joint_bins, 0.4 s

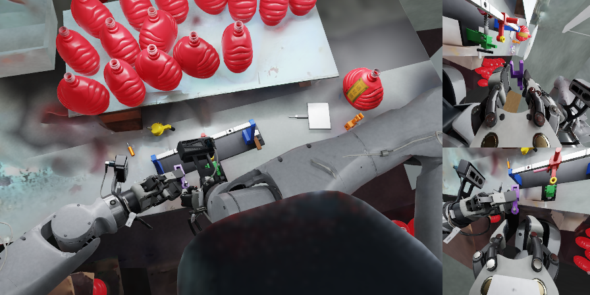R joints 19 -68 -15 -124 106 56 -41, 330 53 270, 42 33 -85, 5 -94 -34, 35. L joints 14 -25 14 -110 -71 -8 -18, 380 83 227, 32 -88 -35, 29 -26 92, 25. Camera 163 35 1042, 31 -8 -95, -26 -97 0

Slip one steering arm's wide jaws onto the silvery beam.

140 118 122 133 139 127 127 77 128 128 128 128 128 128 128 0
